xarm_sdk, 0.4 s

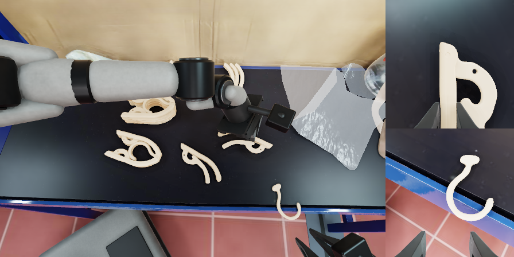R 529 -202 51, 8 79 -61, 100 -9 1, 31. L 585 26 35, 23 -44 -87, -89 -46 0, 11. Camera 365 -80 550, 21 36 -91, 83 -56 -3
right.set_servo_cartesian([528.6, -202.2, 50.8, 179.4, -52.5, 85.1])
right.set_gripper_position(289)
left.set_servo_cartesian([584.7, 25.7, 35.4, 180.0, -29.7, -62.5])
left.set_gripper_position(108)

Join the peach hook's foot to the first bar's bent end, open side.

right.set_servo_cartesian([529.3, -198.8, 51.8, 179.4, -52.4, 85.5])
right.set_gripper_position(296)
left.set_servo_cartesian([584.6, 23.4, 36.3, 180.2, -29.7, -63.1])
left.set_gripper_position(0)
